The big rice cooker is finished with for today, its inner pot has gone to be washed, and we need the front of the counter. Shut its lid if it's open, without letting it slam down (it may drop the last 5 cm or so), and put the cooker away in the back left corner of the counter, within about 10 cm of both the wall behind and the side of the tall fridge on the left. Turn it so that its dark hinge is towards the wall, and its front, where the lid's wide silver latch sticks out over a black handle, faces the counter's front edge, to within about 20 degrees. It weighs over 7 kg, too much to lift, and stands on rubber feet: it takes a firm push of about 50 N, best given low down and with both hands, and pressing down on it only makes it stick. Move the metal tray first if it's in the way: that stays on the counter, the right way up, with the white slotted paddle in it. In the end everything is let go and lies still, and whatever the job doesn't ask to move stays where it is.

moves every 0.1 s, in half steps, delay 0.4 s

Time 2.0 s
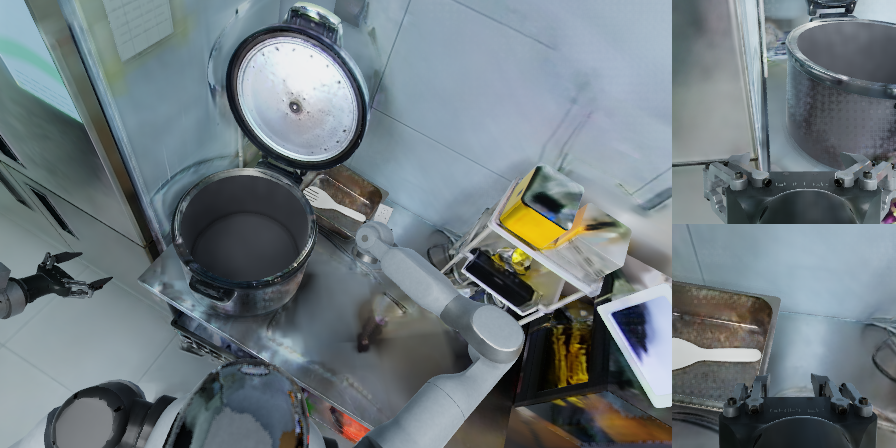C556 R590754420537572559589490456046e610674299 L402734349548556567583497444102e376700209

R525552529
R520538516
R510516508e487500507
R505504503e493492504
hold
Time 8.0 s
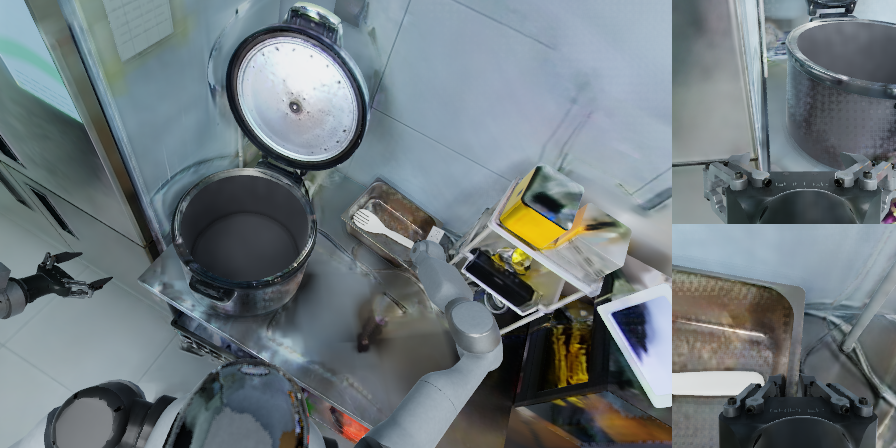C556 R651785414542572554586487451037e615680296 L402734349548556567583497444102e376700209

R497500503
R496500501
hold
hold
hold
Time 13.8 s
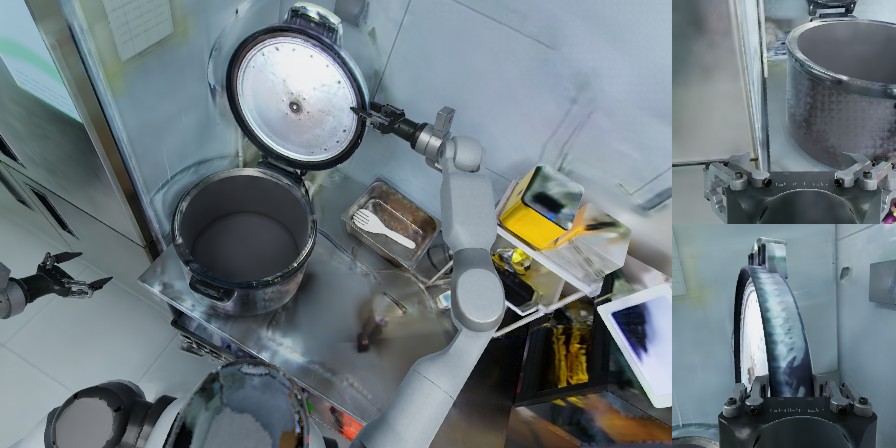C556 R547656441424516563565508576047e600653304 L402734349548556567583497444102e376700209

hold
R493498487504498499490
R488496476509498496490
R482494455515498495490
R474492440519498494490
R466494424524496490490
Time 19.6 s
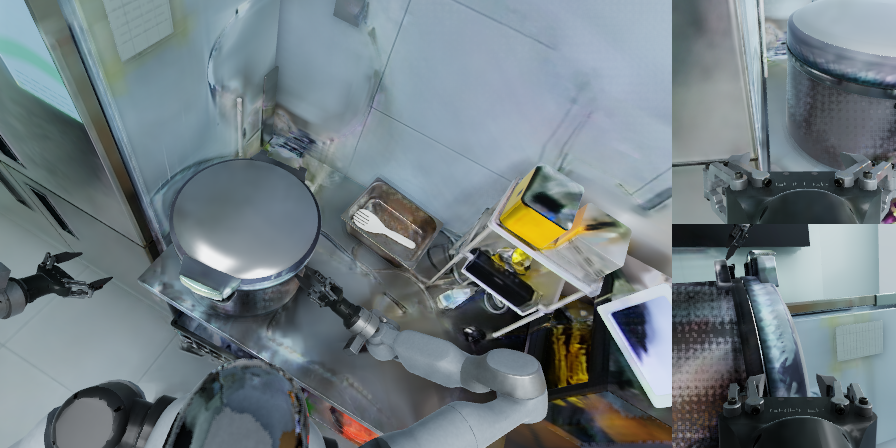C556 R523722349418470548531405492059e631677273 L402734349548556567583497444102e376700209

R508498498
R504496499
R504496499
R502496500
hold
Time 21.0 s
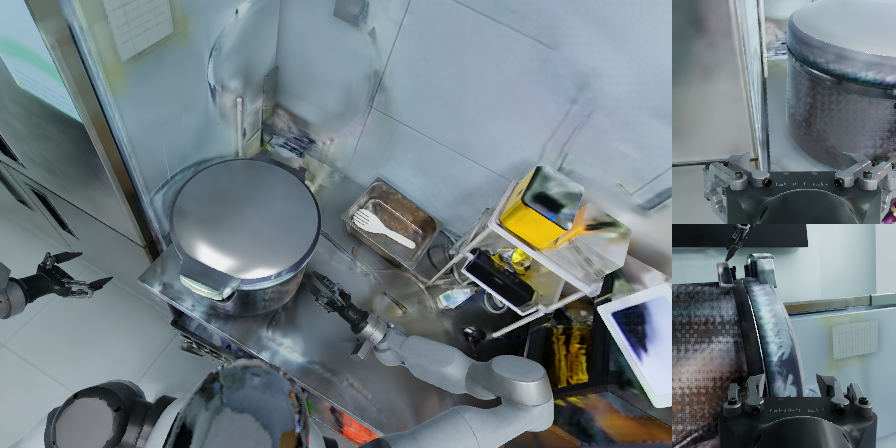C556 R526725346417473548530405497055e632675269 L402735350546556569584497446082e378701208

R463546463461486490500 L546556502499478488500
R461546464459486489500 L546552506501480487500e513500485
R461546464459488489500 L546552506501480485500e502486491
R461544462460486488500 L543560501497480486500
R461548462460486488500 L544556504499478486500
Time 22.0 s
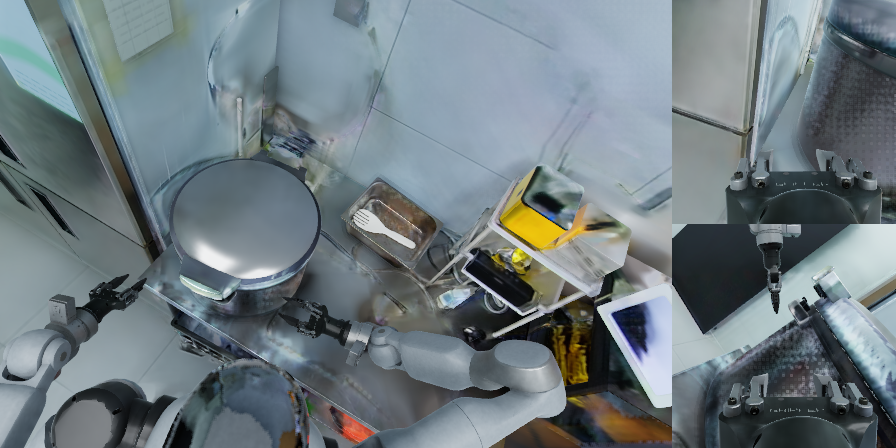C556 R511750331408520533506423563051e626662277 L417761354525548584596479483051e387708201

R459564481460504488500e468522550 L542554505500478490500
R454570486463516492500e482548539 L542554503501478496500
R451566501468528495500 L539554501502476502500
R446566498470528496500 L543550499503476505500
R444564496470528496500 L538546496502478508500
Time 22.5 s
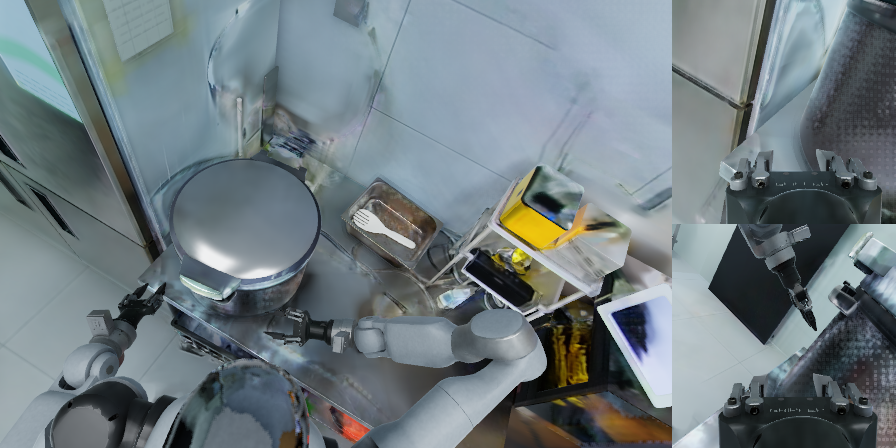C556 R501764324409538517496451587051e617660291 L427775355512546588595469503051e394721202

R451560503477524497500 L534538494501482506500e525542521
R457552508485518499500e468560532 L526532496501486506500e506532527
R472542514492512500500 L520524498501492506500
R480528513496506501500 L514518499501494504500
R490514510 L506510499e491508516
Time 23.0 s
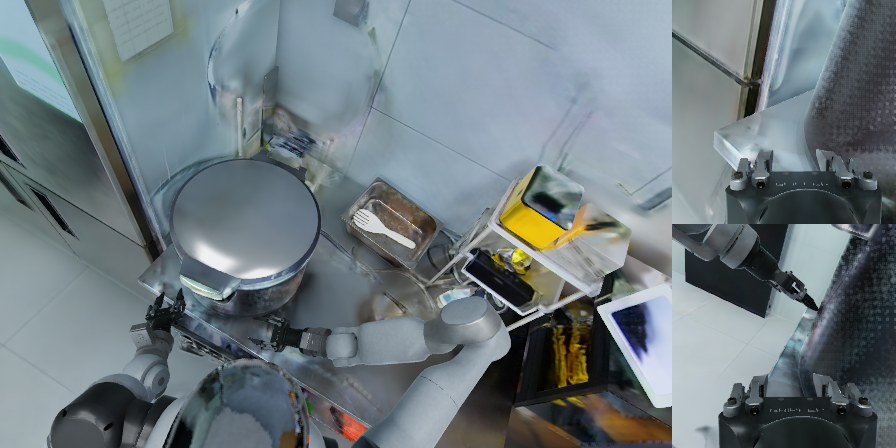C556 R489782328418549531521476595051e610673301 L435787354489544589594476524051e406735205

R495506503e488500509 Le483502514
Re491496506
hold
hold
hold
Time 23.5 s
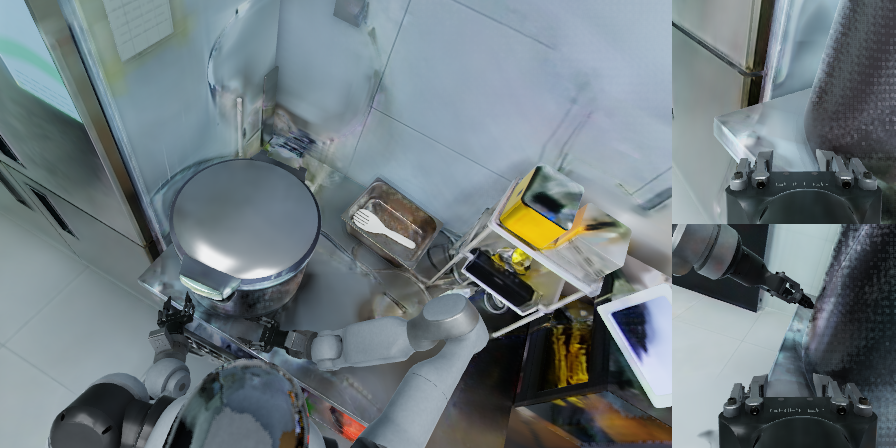C556 R486787330419549533525478594051e606680305 L437790354484543589594478527051e406739208

hold
R499504504 L505504505
R498504509 L508502508
R496502511 L508502508e484508522
R494498510e479484515 L510500508e479508525
R494498512e477482517 L510500508
R498502511 L510500508
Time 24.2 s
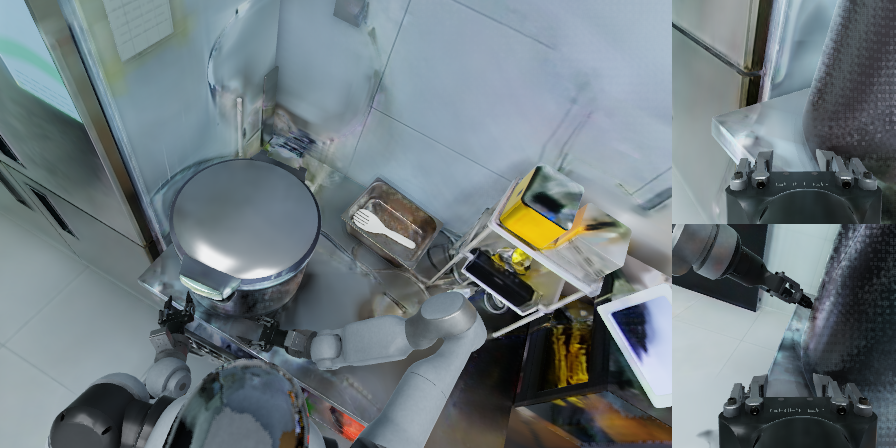C556 R486788331420550533525478594051e604679306 L438790355485543589594478527051e405739210

R502494520502502498500 L512492508
R505486530504504499500 L516482509502504498500
R504478536506506501500 L521474510503506495500e483498514
R503476542509508502500 L525470511507506494500e481498517
R505474548509508502500 L528468514507506494500
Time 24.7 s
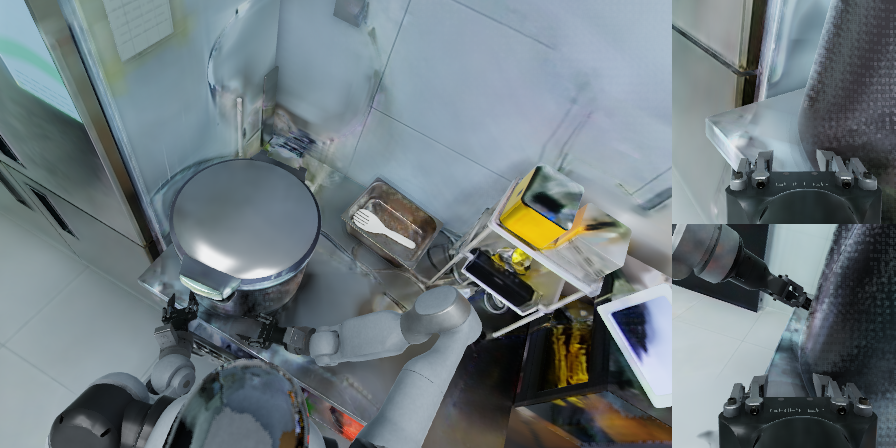C556 R485788332420550532524479595050e602677308 L440791356484544588594479528049e403741214

R506472552509508504500 L530468516507506494500
R506470556509510504500 L531466520509506494500
R505470560511510504500e495482503 L532466524509506494500
R506470562511510502500e493480504 L532466525509506494500
R508472562511510502500 L532466525509506494500
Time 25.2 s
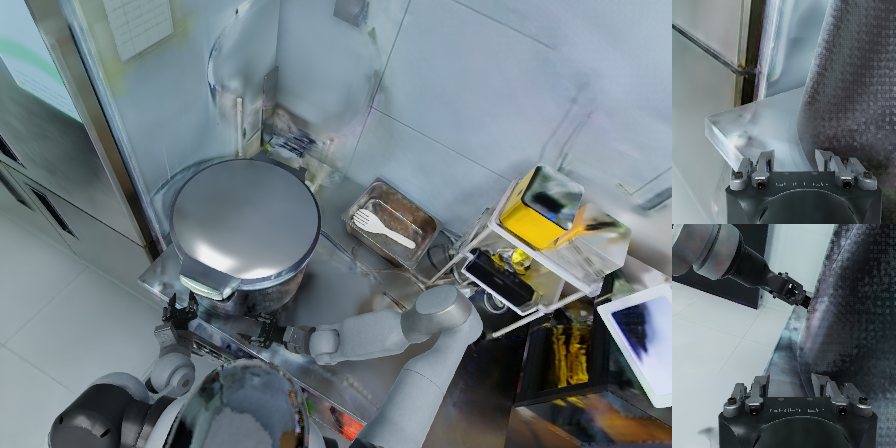C556 R485787332420551532524479595047e601676308 L440791356485545588594479527047e401741215

R508472562509510502500 L534468525507506494500
R508472562509508502500 L534468525507508494500
R510472561511508502500 L534466525509508494500e494510520
R510472563511510504500 L534466525509508494500
R510472563509510504500 L536464525509508494500
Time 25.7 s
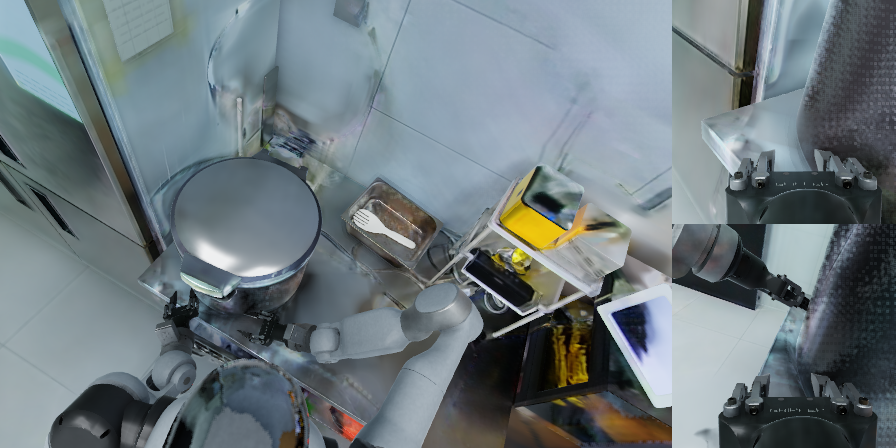C556 R485786335420551533525479594047e601674308 L440790358484544588594479527046e401742217

R510472563509510502500 L536466525509508494500
R510472563509510502500 L536468525507508494500
R510470563511510502500 L536468525507506494500
R510470563511510502500 L536468525506506492500
R510470563509510502500 L538468522506508492500
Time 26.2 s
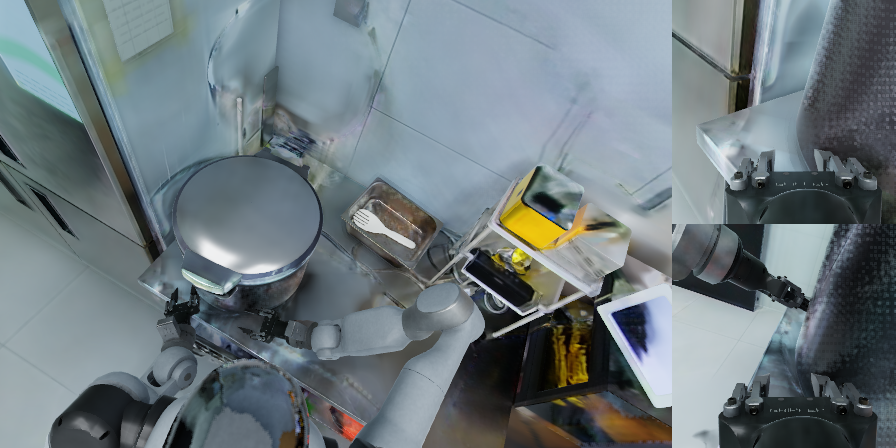C556 R486785336420550533526479594047e601674308 L441789361485544589594478527046e401744219

R510470563509508502500 L544466523506510492500e502510516
R511470565511510504500 L540466524506508492500
R511468567511510504500 L545464525508510492500
R512468569511510504500 L542464523508510492500
R512468571511512502500 L544458523508512492500
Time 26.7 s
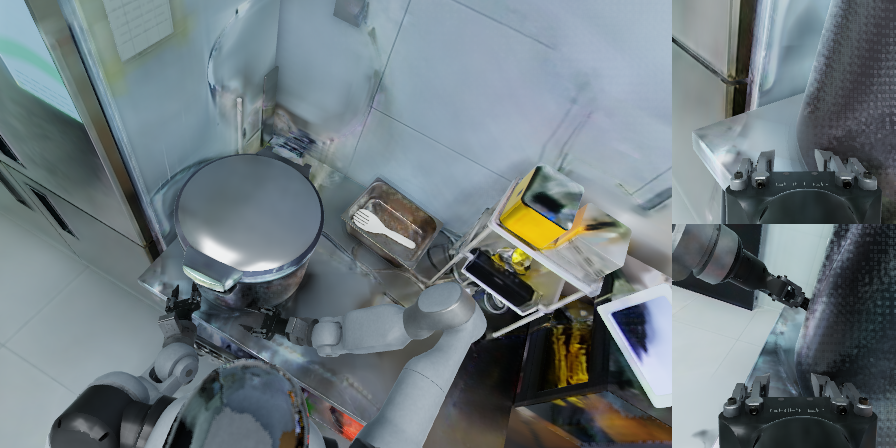C556 R486784338420551533525479594047e601672308 L441788363484544589594479527047e401745221

R512468573511512502500 L542460523508510492500e508512510
R513466575511512504500 L547456524508512490500e510512508
R515458585513514503500e506484492 L543456525508510492500
R516462580513512503500 L547448526510512490500e505510511
R516458589515514503500e506484492 L543450525508510492500e508510510
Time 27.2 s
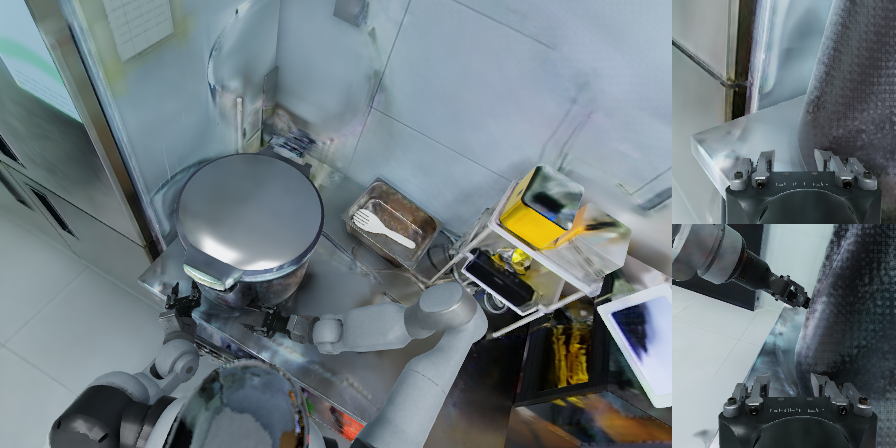C556 R487783338420551532525480595047e601672307 L441787364484544588594480527046e401746223

R516462580515512503500 L543456525508510492500
R513464575513512503500 L540464522508508492500
R514466571511512502500 L537470518506508492500
R514464571511512502500 L537472518506508492500
R512464571511510504500 L537470518506508492500
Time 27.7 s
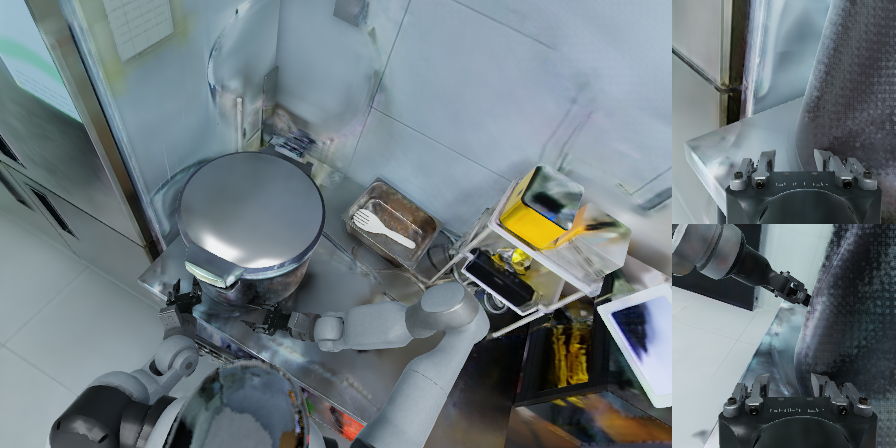C556 R488782342420550533526479594047e602671307 L442784367486543589594479525046e402747224

R512466571511510504500 L537472518505508493500
R512466571511512504500 L537472518505508495500
R514464571511512502500 L537470518507508494500
R514462571511512502500 L537472518506508492500
R514462571511510504500 L537474518505508493500
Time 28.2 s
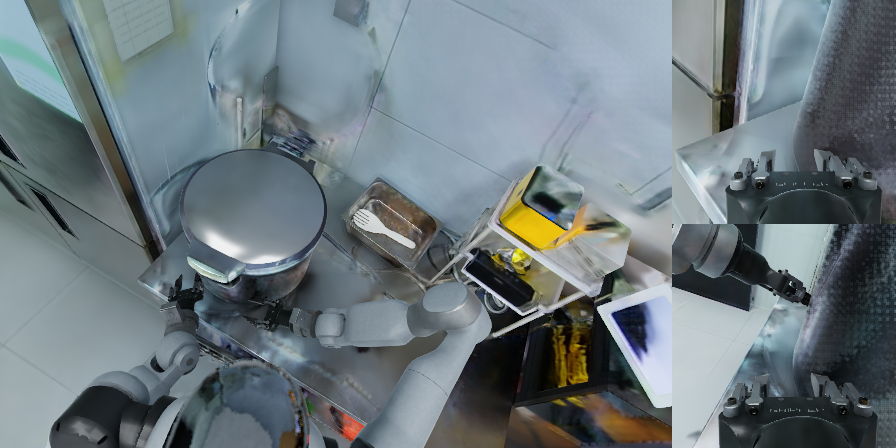C556 R488781344420550534527479594047e602669307 L443782369487543589594478525046e403748226

R513464569511510504500 L537474518505508493500
R513466569511512504500 L536474516505506493500
R513466569511512502500 L536476516505508493500
R513466569511510502500 L538476516505508493500
R513466569511510502500 L538476516505508495500
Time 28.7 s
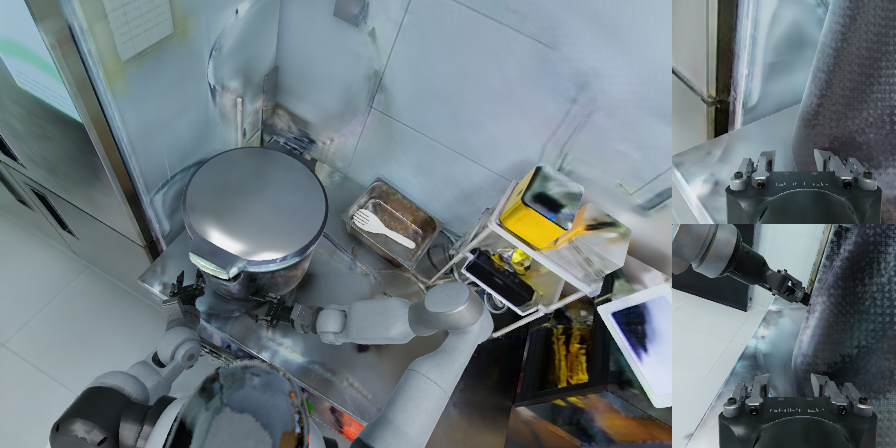C556 R489779346421550535527479594047e602668306 L444781372487543589594478524046e403750229

R514466571511512504500 L538474516505508493500
R513466569511512504500 L538474516505508493500
R514464571511512504500 L538474516505508493500
R514462571511510502500 L538472516505508493500
R515462568511510502500 L538474516505508493500
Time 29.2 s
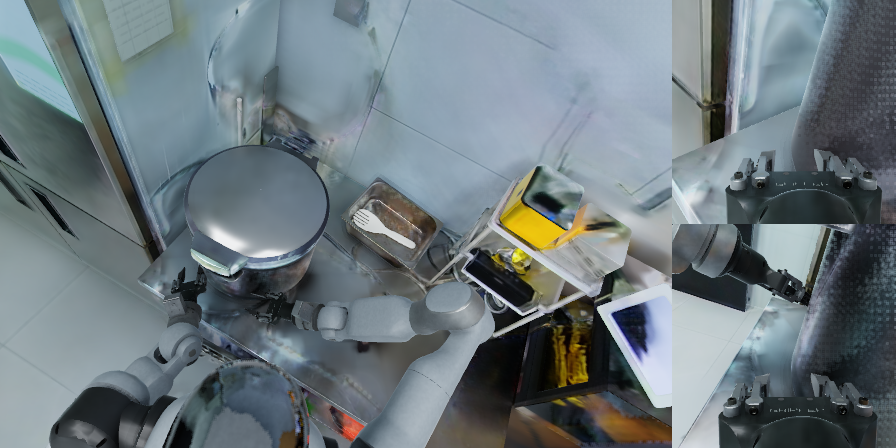C556 R489778348421550535528479594047e603667306 L445780374487543590595478524046e404751231

R516462570511512504500 L538474516506508492500
R513464569511512504500 L538476516506508492500
R513464569511510504500 L538476516505508493500
R514462571511510502500 L548470520504510491500e511512520
R517462574513512501500 L552468523506510490500e512514524
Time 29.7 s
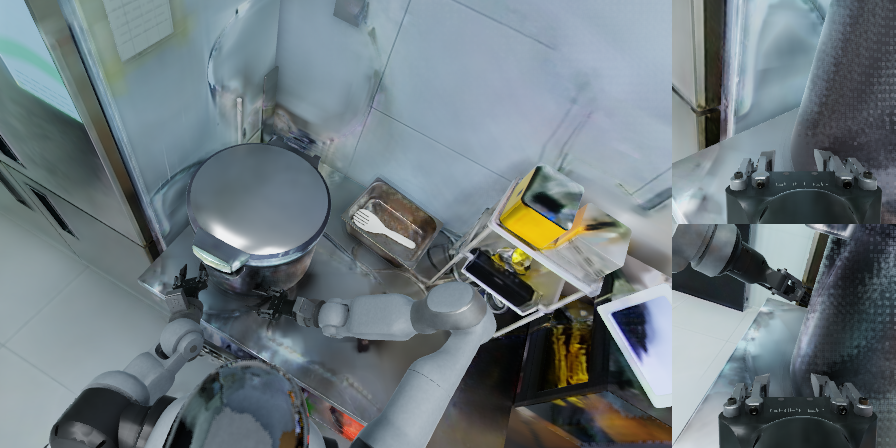C556 R490777351421550536529479593047e603666306 L446778376488542590595478523046e405753233

R517460576513512503500e512496491 L544472523506508492500
R516464572511512504500e512498491 L547476518506510492500e506508517
R517464574511512504500 L545478517505510493500
R517464574513512503500 L549478516504512491500
R519464576513514503500 L547476516504510491500
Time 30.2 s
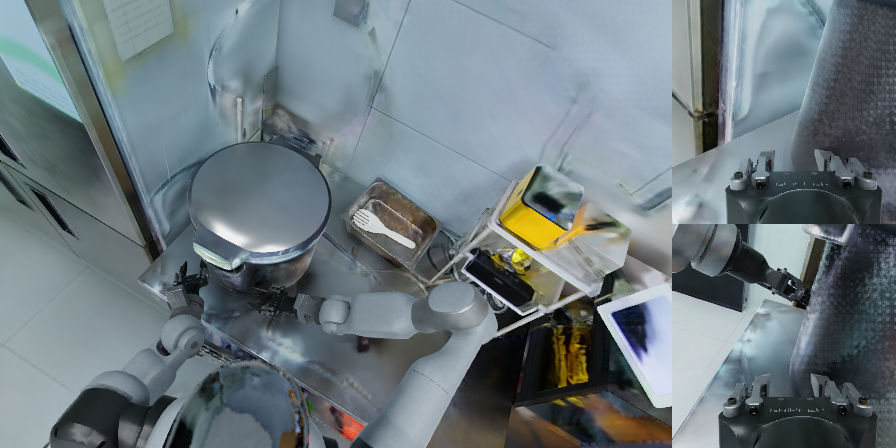C556 R491776352421550535528479593046e603666305 L446777378488543590595478524047e405754235

R520456588513514503500 L548474512504512491500
R520460580511514502500 L544474513504512491500
R522456587515514503500e506490492 L548474512504512491500
R520460581513512503500 L546472514504512491500e510508510
R520460580513514503500 L546474512504510491500
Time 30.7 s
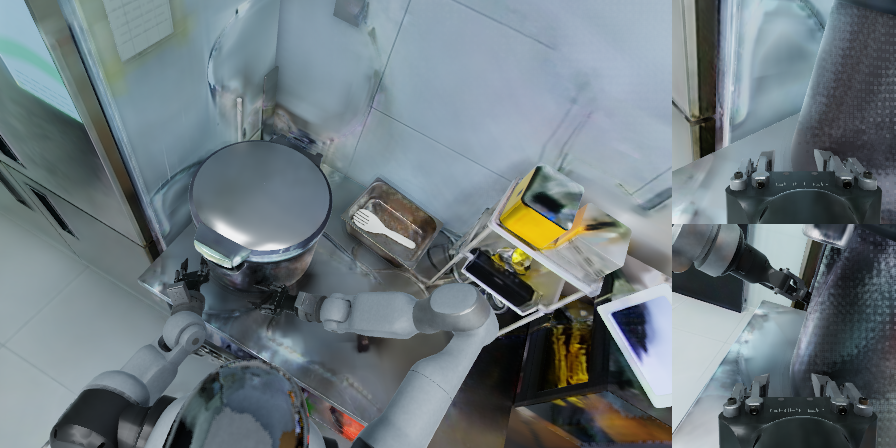C556 R491775354421550535529479593047e604666305 L446776380487542590595478524046e406755237

R522456587515514503500e506490492 L544474515506510492500
R520460578513512503500 L544476513506510492500
R521456575515514503500e506490492 L543478509505510493500
R519458567513514503500 L543476507504510491500
R516460562513512503500 L542480505504508491500
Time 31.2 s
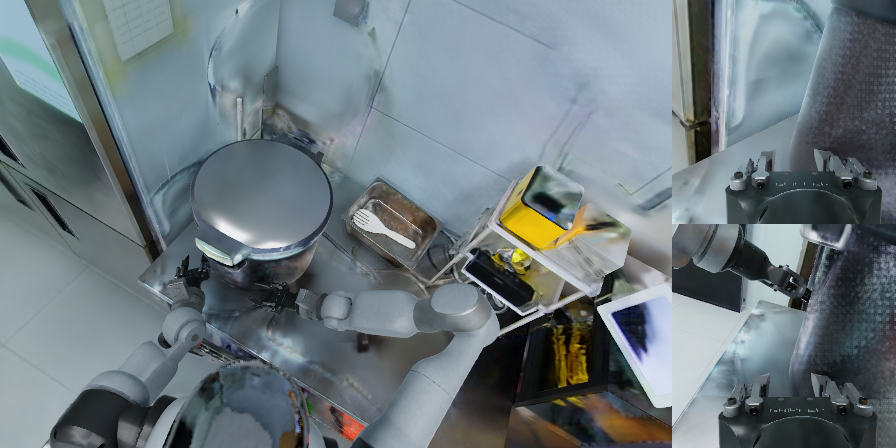C556 R492775355421550536529479593047e604666304 L447774382489543590595478523046e407756239

R500500500500500500500 L500500500500500500500
R500500500500500500500
R501496506 L504498499
R502496508 L503498497
R502496508 L504498499
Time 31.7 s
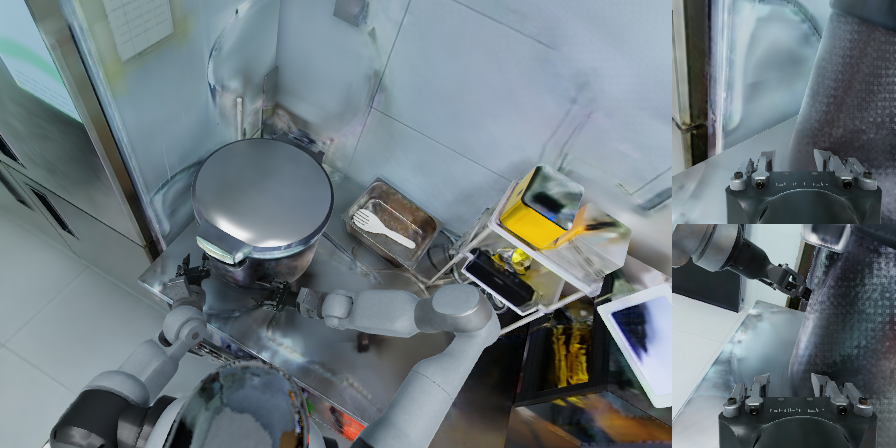C556 R492774356422550536529478593047e605666304 L447774382489542590595477522046e407756240

R502496508 L504498499
R502496508 L504496499
R502496508 L504496499
R502496508 L504498499
R501496506 L504498499
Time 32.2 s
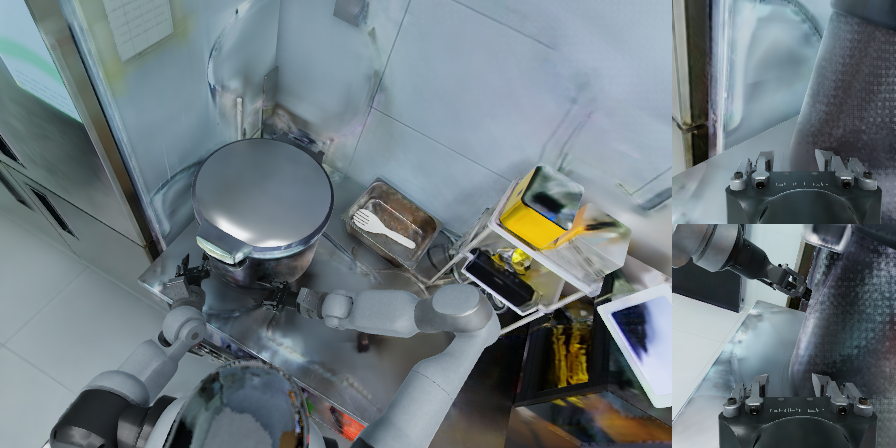C556 R492774356422550537530478593049e604668305 L447774382490542590595477522049e406755238

R501496506 L504498499
R501496506 L504498499
R501496506
R503508493 L494516493
R502520483 L487532487498502498500
R500546484 L489564486
R499566486 L490580494498496502500
R499560496 L499576496497496503500
R499544504 L504560501
R497522503 L501528504
R497510495 L496512501
R497502495 L494504501
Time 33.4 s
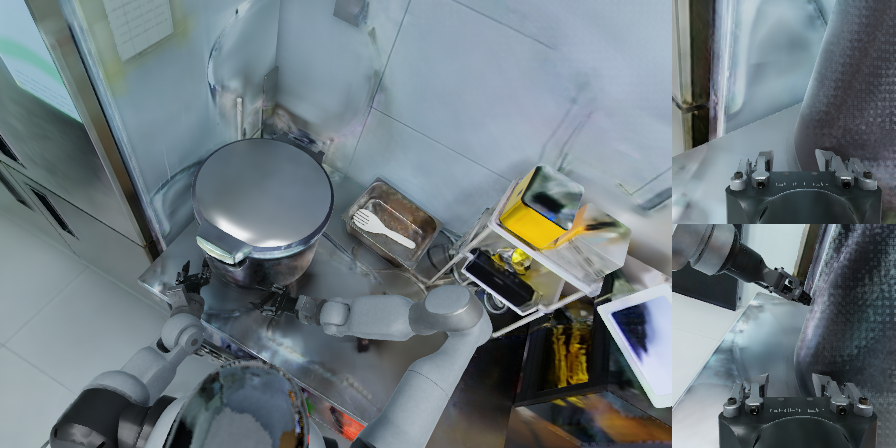C556 R493785355422550538531477592050e603673306 L448788380491543590595476521049e405754236

R497502495 L494502501
R497502495 L494502501
R497500495 L496502501
hold
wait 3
R498504500 L502502502
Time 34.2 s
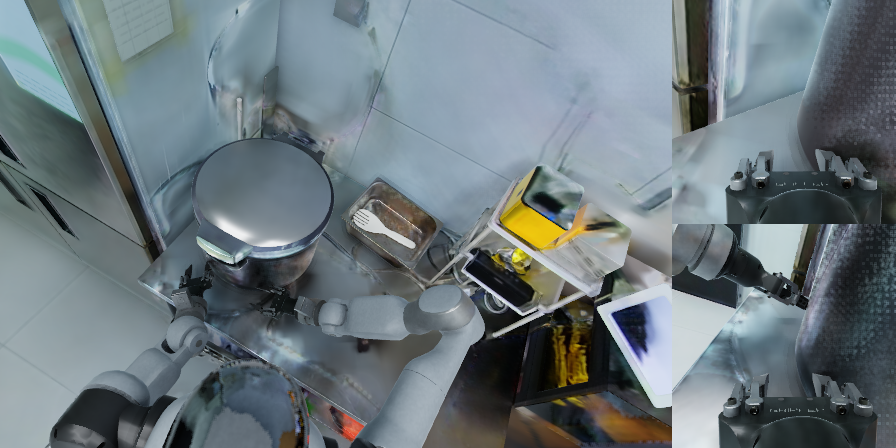C556 R492787356422550538530478593050e602676307 L448790381490543590595477522049e407755236

R499506504498498502500 L505504503500498502500
R499506506 L505502505
R503504512 L507502505
R502494518502504500500 L512494506
R504484528504506501500e493486504 L517486504502504498500
R508478535504506501500e495484503 L522478505503506497500e492498508
R510474545506508501500 L526476506505506495500
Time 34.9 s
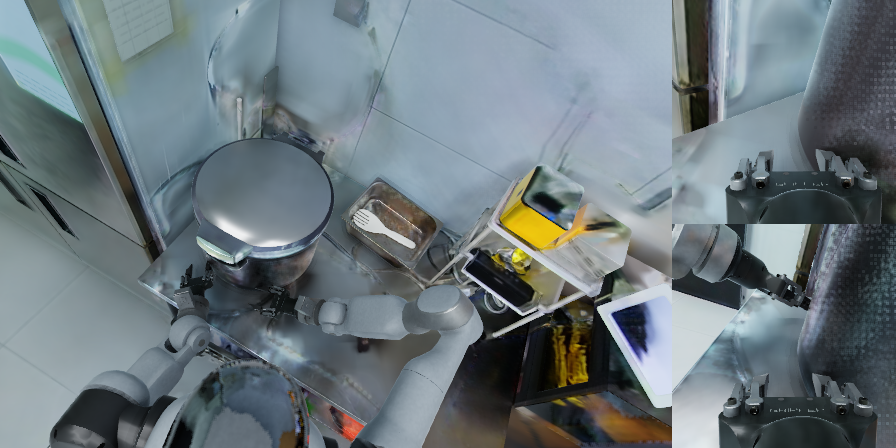C556 R492787356421549536529479593050e601676308 L448791382488543589595478524049e408756237

R511472551509510502500 L528474508505506495500
R512470555511510502500 L531472509505506495500
R513468559511510502500 L533472511505506495500
R514466562511512504500 L536470514506506492500
R517466566509512504500 L536470516506506492500
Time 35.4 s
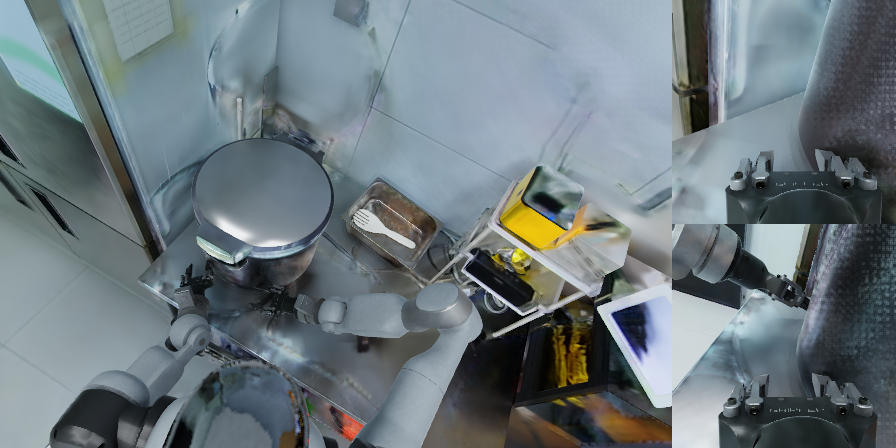C556 R492787356421550536529479593048e601675308 L448790382488544589595479523048e407756238

R517466568509510504500 L537470520506508492500
R520466569511510502500 L539470520506508492500
R520466571511512502500 L539470520507508494500
R520466571511512502500 L541470519507508494500
R523466573511512502500 L550466523506508492500e506508525
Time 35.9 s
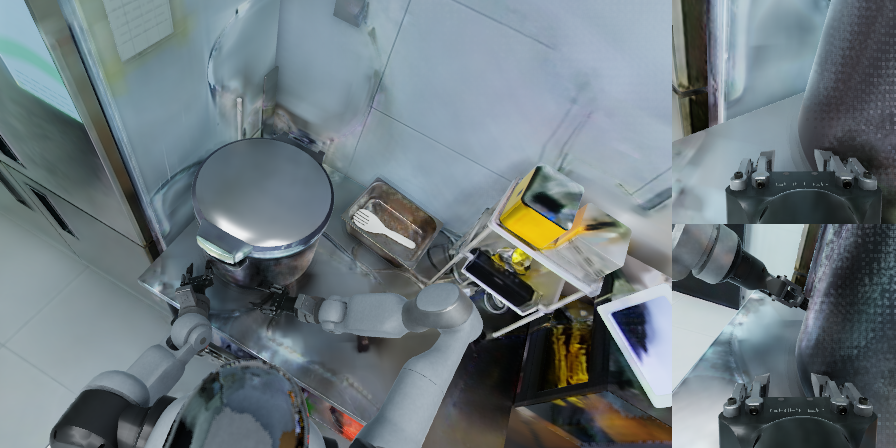C556 R492786357421549535529479593047e601675308 L448790383487544589595479524046e408756239

R523464575511512502500 L546470522506508492500
R523466575511512502500 L554468521506510490500e505508523
R525464576511514502500 L548472520505508493500
R526464578511514502500 L551472519504510491500e501506522
R526464580513514501500 L547470518506510490500
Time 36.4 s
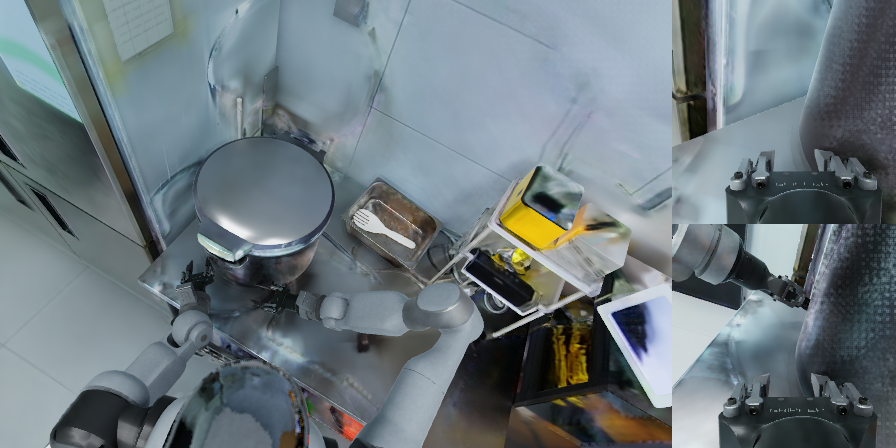C556 R492785358420549535528479594047e601674308 L448789384486543589595479524048e408757241

R526464578513512501500 L558464522506512490500e501506524
R528462580511514502500 L548466520506508492500
R528464578511514502500 L546472514505508493500
R525464576511512502500 L544478513505508493500
R525464576511512502500 L544478513505508493500
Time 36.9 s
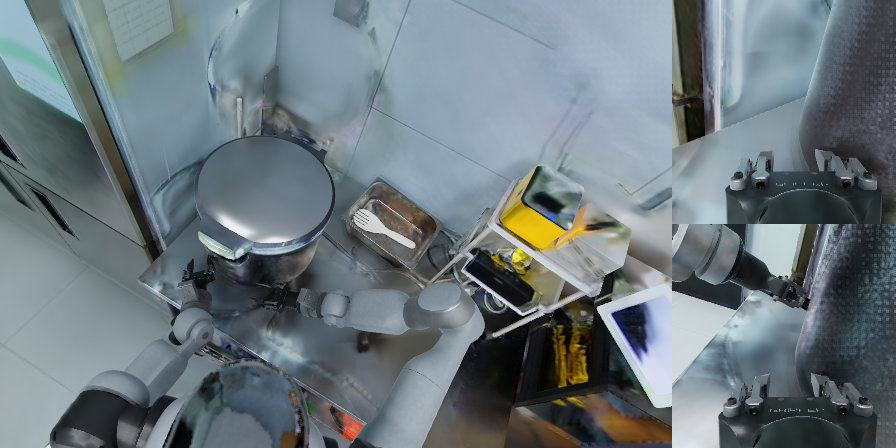C556 R493784360420549535528479594046e601674308 L448787386486543589595479525046e409757243

R526464578513514501500 L546478514505508493500
R526462578513514501500 L546478514505510493500
R526462578511514502500 L546478514505510493500
R526462578511514504500 L546478512503510493500
R526460580513514503500 L557472516504510491500e506506525
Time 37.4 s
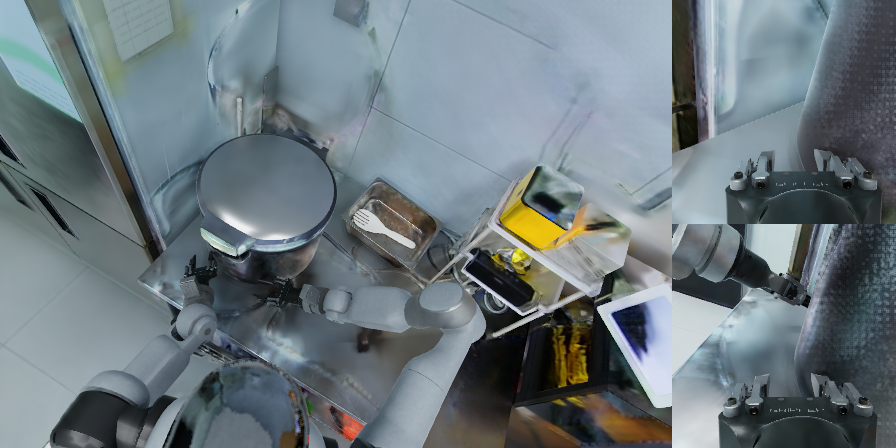C556 R494783362420550535528479594046e601673308 L450786388486542589595479525046e410758245

R529460584513514503500 L551472517504508491500
R526462580511514502500 L548476514505510493500
R526462578511514502500 L546480512505510493500
R526460578511512502500 L546480512503510493500
R526458580513512501500 L546478512503508493500
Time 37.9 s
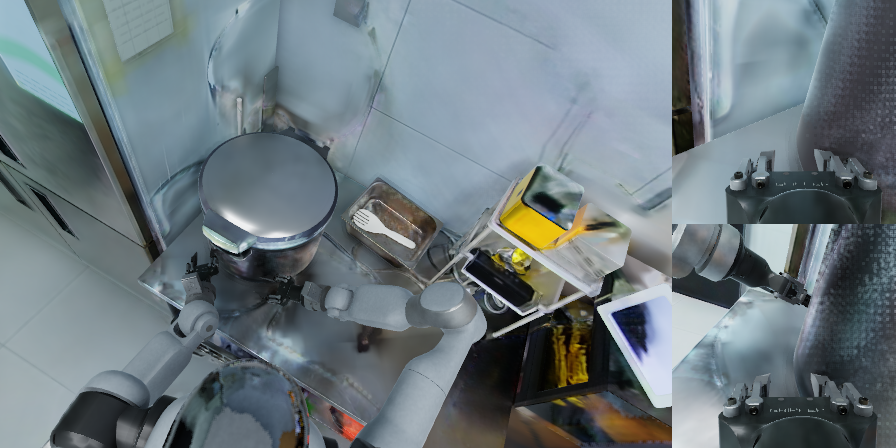C556 R495782364420549535528479594046e602672307 L451784390486542589594479525046e410759248

R526458580513514501500 L548478512504508491500
R526458578513514503500 L548480512504508491500
R526458578511514504500 L546480512503510493500
R526458580511514504500 L548480512503510493500
R524458579513514501500 L547482510503508493500
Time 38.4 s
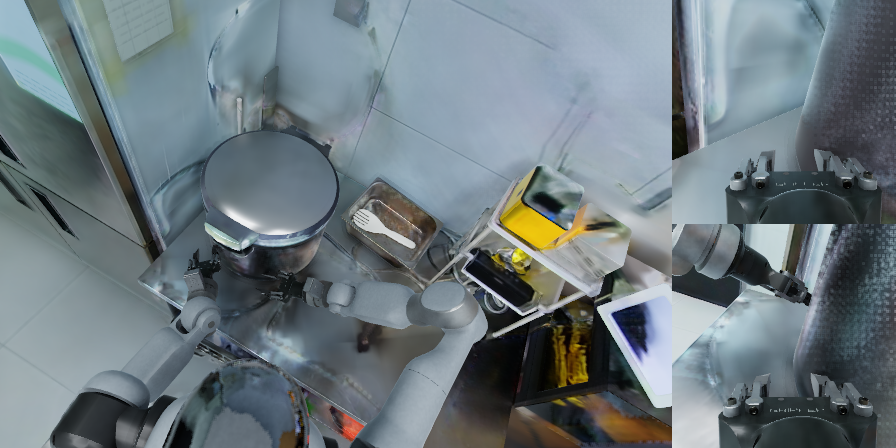C556 R496781366420550534528479594046e602672307 L452782392486542590594479525046e411760251

R524458581513514501500 L548482512503508493500
R526458580511514504500 L548482512505510493500e498500519
R532450597513516503500e503486495 L548478512504510491500e497500521
R530456588513516503500 L561472515504512489500e499502525
R532452597515518503500e503486495 L553472517505510493500
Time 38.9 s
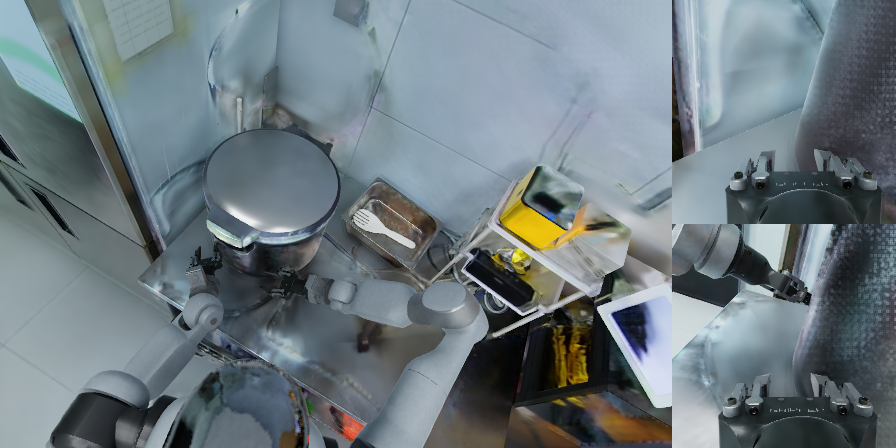C556 R497780367420549534527479594048e602671307 L452782394485542589594479525046e412761253

R533454591513516503500 L561474515504512491500e507504521
R534450597515516503505e503484495 L563472515504514489500e504504520
R533454591513516501500 L554474514504512491500
R532454589513518501505 L560478511504514491500e504502518
R533454591515518503505 L552478513504512491500
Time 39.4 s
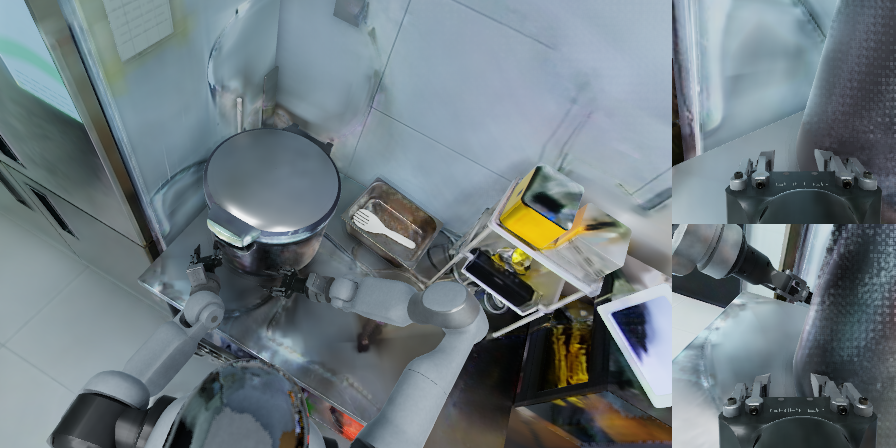C556 R497780369419549533526480594046e602671307 L452780395484542589594479526048e412761255

R530456586515516503505 L549482509503510493500
R529456584513514503505 L547484510501510494500
R529456584513514503505 L547484508503510493500
R529456582513514501505 L545486508502508491500
R529456582513516501505 L545486508502508491500
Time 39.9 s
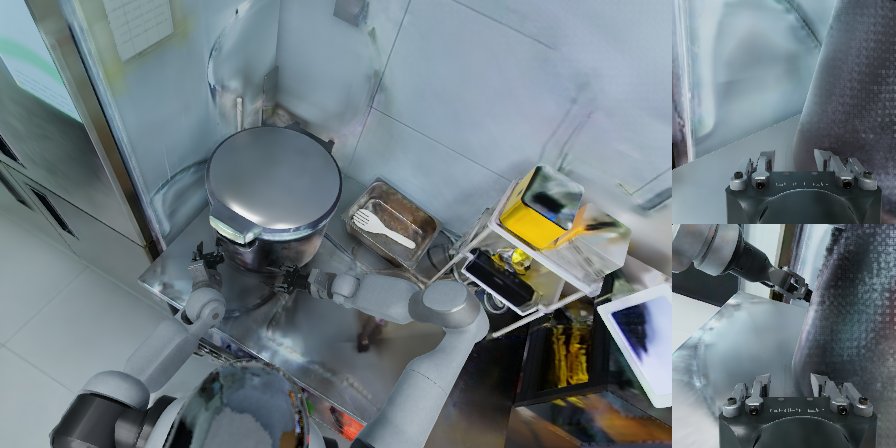C556 R499778372420549534527479594046e602670307 L454778397486541590594478525046e412761257

R529456584513516503505 L545482510503510493500
R527454582511514504505 L545482508503510493500
R527454582511514504505 L545482510503508493500
R527454582513516503505 L545484510503508493500
R527454582513516503505 L545484510503508493500e499500523
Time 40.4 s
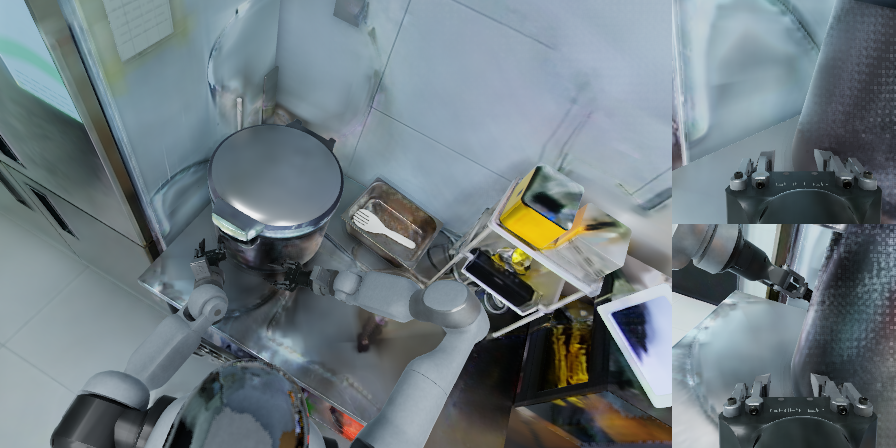C556 R500778374420549534527479594046e602670307 L455777399486542590594478525046e414761260

R527454582513514503505 L545484508503508493500e497498523
R527452582513514503505 L545482508503510493500
R527452582513516503505 L545484508501510494500
R527452582511516504505 L545484508501510494500
R527450582511514504505 L545484510503508493500
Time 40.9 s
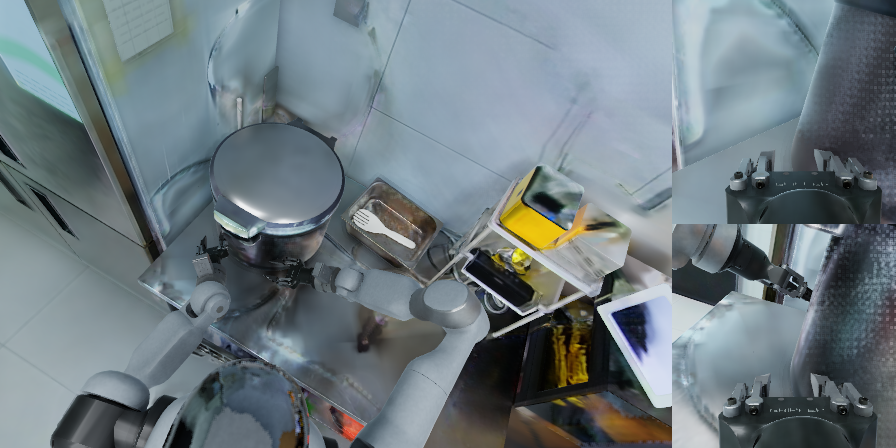C556 R501777376420549534527479594046e602670307 L456776401486541590594478525046e414762262

R527452582513514503505 L545486508503508493500
R525452583513514503505 L545484508503508493500
R524452581513514503505 L545486508503510493500
R524452581513516503505 L545486508503510493500e498498519
R529446594515518503500 L543486507503510493500
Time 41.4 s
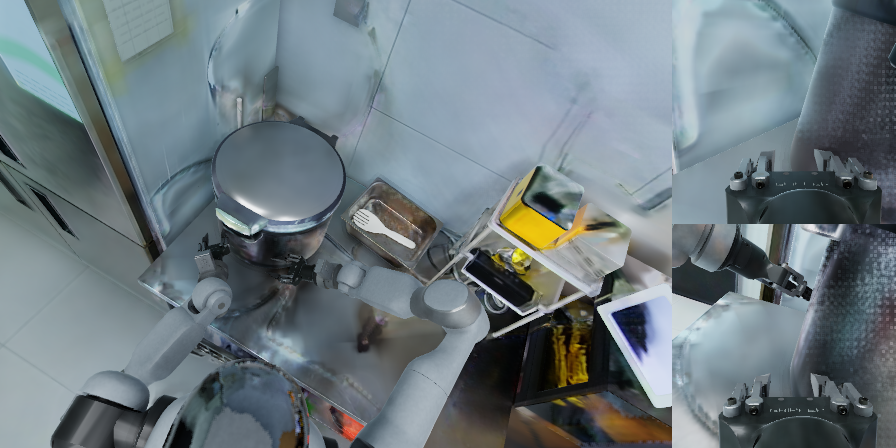C556 R502776378420549534527479594046e602670307 L458774403486542590594478525046e415762265

R526454580513516503500 L544484504503510493500
R527450584515518503500 L544482502503508493500
R525452576513516503500 L544482502503508493500
R500500500500500500500 L500500500500500500500
R500500500500500500500
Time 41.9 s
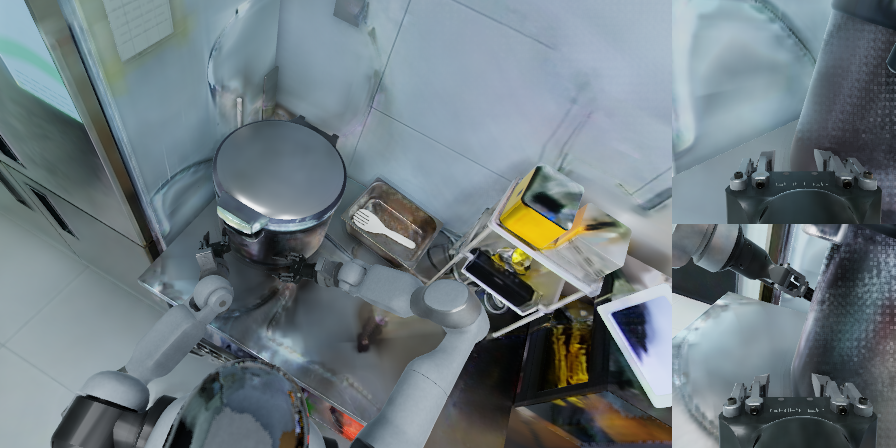C556 R503775379420549533526479594048e602670307 L458774404486542590594478525046e414761267

R503494512 L504498499
R505494511 L506498499
R505494511 L506498499
R505494511 L506498499
R505494511 L506498499
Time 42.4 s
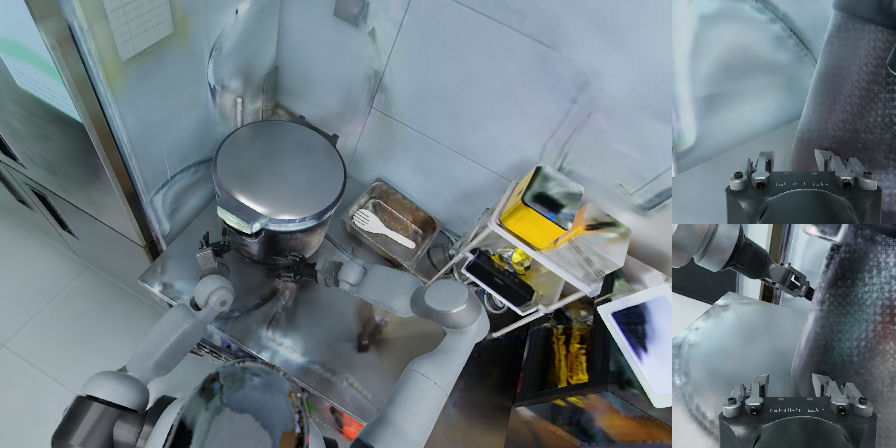C556 R503775379420549533526479594049e602670307 L458774404485542590594478526048e414761267

R505494511 L506498499
R502494510 L506500501
R502496510 L506500501
R504496509 L506500501
R504494509 L506500501
R502506500502506500500 L497516495498506498500
R501516487502510500500 L488534490496510499500
R499540488502508500500 L488562492496506499500
R500562490500504498500 L490578500
R497560497 L497574503498500502500
R497542505 L501560504
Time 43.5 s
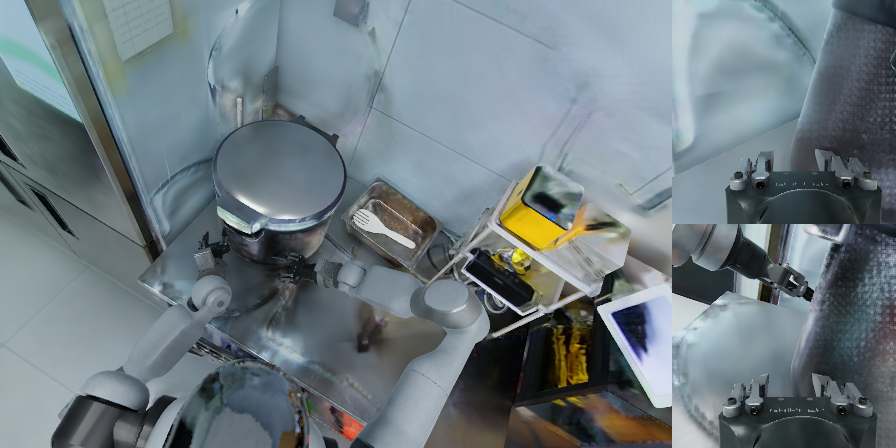C556 R502776379421549537529478593050e601671307 L458776403490543590595477521049e413761266

R499522504 L497532505
R500510500 L498514500
hold
hold
hold
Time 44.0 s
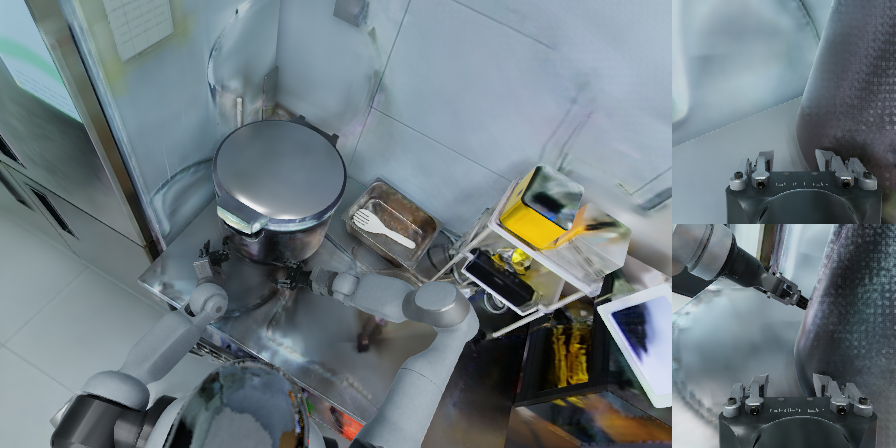C556 R502786379422549538531477592051e600677309 L458790404491543590595477521049e410760264

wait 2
R500506502498502500500 L499504504498500502500
R500508502 L501504506
R501506504 L503504505
R499504506 L505502505
R502492516 L512494506
R506478527502504502500 L517484504502502498500
R508470537507508503500 L524478505503504497500
